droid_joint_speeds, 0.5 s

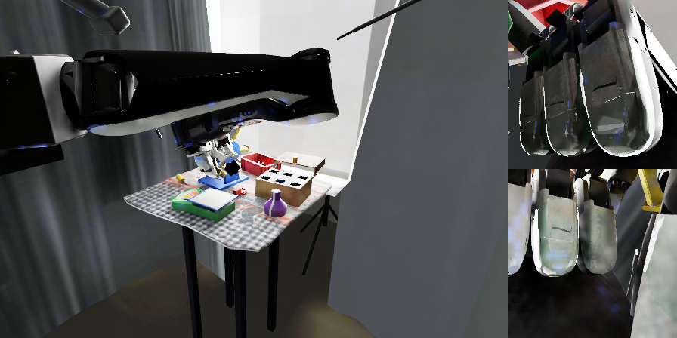R joints -24 -70 28 -106 -59 27, 354 -19 106, -6 58 -81, -88 -42 -23, 10, tips 52 91 63, 57 58 69, 21 78 1, 33 77 -15, 45 76 -30. L joints 16 -73 102 -58 24 89, 543 152 89, -26 -79 -56, 96 -17 -21, 12, tips 29 -98 67, 31 -62 74, 12 -85 1, 27 -83 -11, 43 -81 -24. Camera -200 -564 416, 75 55 -37, 59 -81 0

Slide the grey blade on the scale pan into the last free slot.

[-0.38, 0.06, 0.47, -1.22, -0.23, 2.14, 1.00, 0.000, 0.000, 0.000, 0.000, 0.000, 0.000, 0.000, 0.000, 0.000, 0.000, 0.000, 0.000, 0.000, 0.000, 0.000, 0.00, 0.00, 0.00, 0.00, 0.00, 0.00, 1.00, 0.000, 0.000, 0.000, 0.000, 0.000, 0.000, 0.000, 0.000, 0.000, 0.000, 0.000, 0.000, 0.000, 0.000, 0.000]
